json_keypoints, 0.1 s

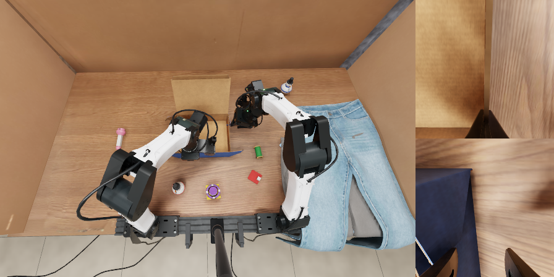R 406 -100 52, -1 45 -89, -7 -89 -45, 33. L 277 95 61, -1 0 -100, -100 0 1, 2. Camera 43 25 826, 36 0 -93, -3 -100 -1
{"right": {"points": [407.0, -153.7, 159.2, 408.0, -75.8, 64.1, 404.1, -123.2, 40.2]}, "left": {"points": [278.3, 94.7, 180.8, 265.5, 94.6, 60.9, 288.0, 94.6, 60.6]}}

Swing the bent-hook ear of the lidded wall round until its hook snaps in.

{"right": {"points": [408.5, -149.6, 160.4, 419.9, -80.2, 59.4, 412.0, -129.3, 39.1]}, "left": {"points": [277.0, 96.4, 180.8, 265.7, 96.1, 60.9, 285.7, 95.9, 60.7]}}
